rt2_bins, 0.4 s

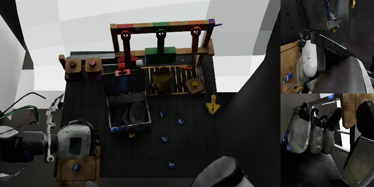R 251 148 2, 100 3 -1, 1 0 100, 28, tips 51 106 74, 54 53 78, 28 80 14, 41 79 -2, 54 79 -14. L 389 181 38, -2 2 -100, -4 -100 -2, 66, tips 37 -121 76, 37 -29 80, 23 -73 15, 37 -72 0, 53 -72 -12. Camera 147 -12 851, 43 0 -90, -4 -100 -2

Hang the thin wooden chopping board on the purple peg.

0 128 128 128 128 128 128 255 128 119 125 127 136 125 128 128 128 128 128 128 128 128 128 128 128 127 129 129 128 68 128 128 128 128 128 128 128 128 128 128 128 128 128 128 128
